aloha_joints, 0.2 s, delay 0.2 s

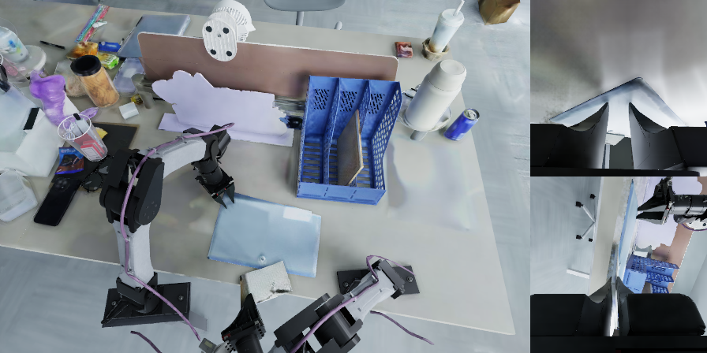R joints 119 142 91 -74 71 34, -21 42 20, 92 29 -27, 24 13 96, 4. L joints -28 118 82 -58 10 -61, 274 95 16, -15 -12 -98, 56 -83 2, 25. Camera -143 -6 874, 50 -2 -86, -7 -100 -2
[-0.493, 2.061, 1.429, -1.015, 0.183, -1.073, 0.29, 2.079, 2.476, 1.587, -1.296, 1.232, 0.585, 0.05]

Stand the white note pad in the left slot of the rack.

[-0.502, 2.087, 1.410, -1.004, 0.172, -1.083, 0.29, 2.061, 2.371, 1.581, -1.345, 1.187, 0.614, 0.00]
